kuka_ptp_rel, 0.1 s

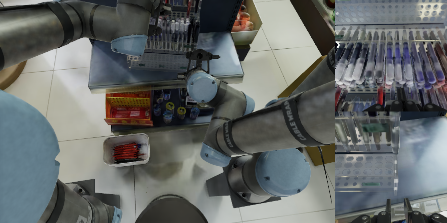R joints -31 -95 -156 -4 51 67, 425 -192 596, 65 -16 -74, -24 -97 0, 22. L joints -114 -102 -109 -22 96 172, 568 -58 784, 59 -14 -79, 24 97 0, 1. Camera -21 -15 1250, 41 -6 -91, -15 -99 0

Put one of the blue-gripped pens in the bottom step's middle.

R: PTP_REL {A1 -0.93, A2 -1.57, A3 0.54, A4 1.77, A5 0.28, A6 -1.14}
R: GRIP(22.5)
L: PTP_REL {A1 0.02, A2 0.09, A3 -0.06, A4 -0.04, A5 -0.02, A6 0.02}
